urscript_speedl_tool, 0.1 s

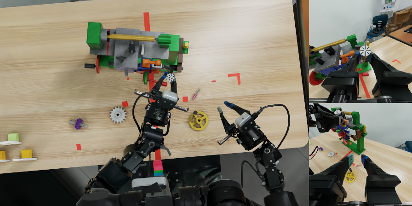R 207 1246 95, -61 26 75, 78 2 63, 19. L 43 1199 181, 28 18 94, 93 21 -31, 14. Camera 1470, 0 100 8, 100 0 0

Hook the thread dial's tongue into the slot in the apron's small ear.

speedl(in_tool([0.000, 0.000, 0.000, 0.00, 0.00, 0.00]), a=5) # right
rq_move(203) # right
speedl(in_tool([-0.079, -0.021, -0.008, 0.10, -0.48, -0.53]), a=5) # left
rq_move(255) # left
